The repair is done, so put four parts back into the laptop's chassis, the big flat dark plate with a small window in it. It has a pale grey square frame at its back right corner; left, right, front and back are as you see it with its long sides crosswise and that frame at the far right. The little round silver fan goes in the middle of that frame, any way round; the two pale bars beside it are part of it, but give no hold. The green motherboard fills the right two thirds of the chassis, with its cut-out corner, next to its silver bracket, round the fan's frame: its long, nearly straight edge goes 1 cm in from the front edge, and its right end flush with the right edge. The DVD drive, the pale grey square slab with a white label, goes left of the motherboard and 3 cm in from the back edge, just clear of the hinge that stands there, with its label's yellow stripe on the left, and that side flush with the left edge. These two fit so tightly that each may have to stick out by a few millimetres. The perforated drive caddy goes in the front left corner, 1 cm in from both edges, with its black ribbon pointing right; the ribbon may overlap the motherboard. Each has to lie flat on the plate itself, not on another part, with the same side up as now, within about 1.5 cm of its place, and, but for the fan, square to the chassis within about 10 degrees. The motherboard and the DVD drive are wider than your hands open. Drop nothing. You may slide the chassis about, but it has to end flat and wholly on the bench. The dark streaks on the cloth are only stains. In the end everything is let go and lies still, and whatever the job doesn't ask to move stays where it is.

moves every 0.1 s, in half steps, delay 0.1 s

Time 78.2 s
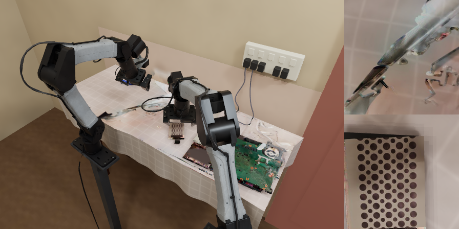C540 R508680450498595532600503499091 L463662490515592537591501459098

R488488514505502497500 L500492498
R488488512505502497500 L500492498
R493488509 L500492500
R497488508 L500492500
R501488506503502496500 L500492500
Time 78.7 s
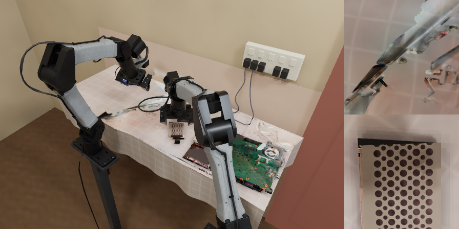C540 R505680451497594533600503500091 L463662490515592537591501459098

R503486507503504496500 L500492500
R503488507503502496500 L500492500
R503488507505502497500 L500492500
R503488505505502497500 L500494500
R503488505505502497500
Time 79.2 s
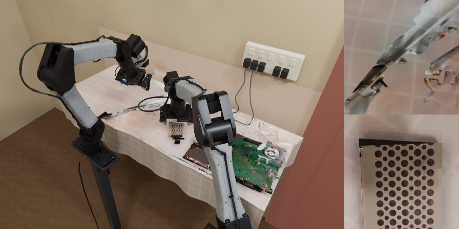C540 R505680451497595532600503500091 L463661490516591538591501459098

R503488505505502497500
R503488505505502497500
R505488505505502497500
R503488505
R501488504
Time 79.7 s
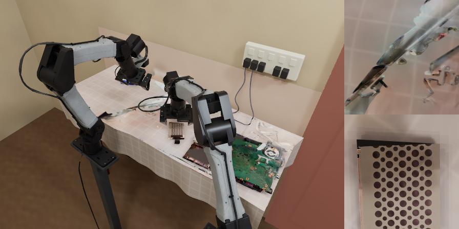C540 R506680451498594533600502499091 L463661490516591538591501459098

R501490504
R499488504
R499488504
R499490504
R499490504
R499490504
R499490504
R499488504
R499490504
R499490504
R499490504
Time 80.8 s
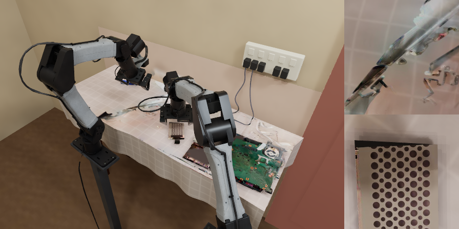C540 R506680451499594533600501499091 L463661490516591538591501459098

R499490504
R499490504
R495498509
R489508517
R490526515
R494548511
R499564504
R502574498
R502560498
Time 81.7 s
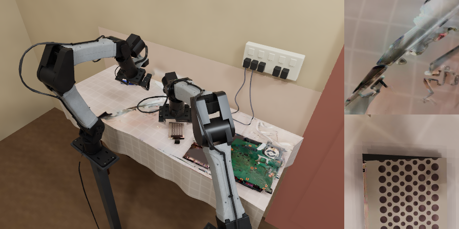C540 R504684453498594535600502499091 L463661490516591538591501459098

R502552498
R502548500
R502544498
R503544494
R503546492
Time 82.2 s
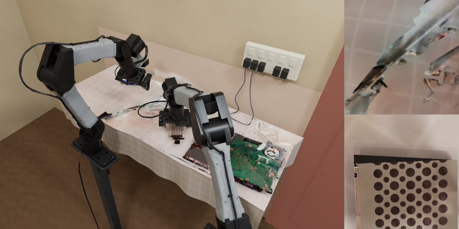C540 R504688454498593536600502499091 L463661490516591538591501459098

R506544489494500497500
R506544489494500497500
R506546489494500497500
R504544488
R504540488494500497495
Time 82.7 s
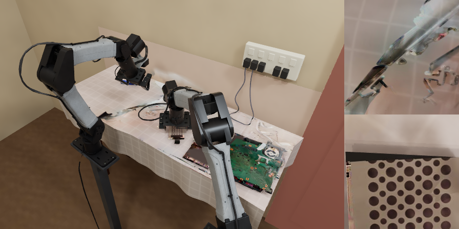C540 R505691453499593536600502499090 L463661490516591538591501459098

R503538490494500499495
R503534490494500499492
R503534490494500499492
R504534488494500499492
R504532488494500499492
